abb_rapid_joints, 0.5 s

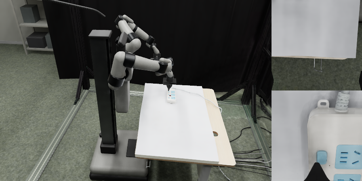R joints -73 -22 -86 -66 57 70 -20, 377 195 54, -2 1 -100, 100 -3 -2, 0. L joints -49 122 -66 -127 16 -17 -57, 272 350 150, 0 -34 -94, -100 0 0, 88. Torso joints 440. Base. Camera 219 -1312 1066, -6 82 -56, 100 7 0
T_ROB_R: MoveAbsJ [-72.7,-21.6,-86.2,-65.8,56.8,70.5,-20.0], vmax, fine, tool0;
T_ROB_R: g_MoveTo 0.0;
T_ROB_L: MoveAbsJ [-48.7,121.6,-66.2,-126.8,15.9,-16.6,-56.8], vmax, fine, tool0;
T_ROB_L: g_MoveTo 88.4;
Set_torso [440.0];
Set_base [0.0,0.0,0.0];

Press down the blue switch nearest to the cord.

T_ROB_R: MoveAbsJ [-72.4,-23.0,-87.2,-62.6,54.7,69.1,-22.2], vmax, fine, tool0;
T_ROB_L: g_MoveTo 89.6;
